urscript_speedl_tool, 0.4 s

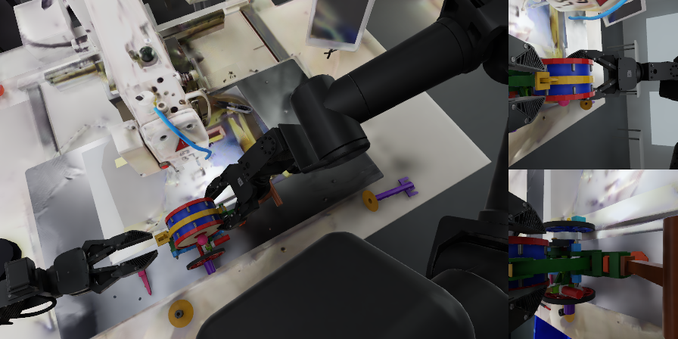R -84 616 153, -57 77 -28, 47 3 -88, 62. L -212 579 80, 88 25 41, 41 3 -91, 32. Camera 757, 0 92 39, 100 0 0

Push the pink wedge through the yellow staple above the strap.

speedl(in_tool([0.000, 0.000, 0.000, 0.00, 0.00, 0.00]), a=5) # right
rq_move(206) # right
speedl(in_tool([-0.059, 0.008, -0.051, -0.51, -0.53, 0.68]), a=5) # left
rq_move(146) # left
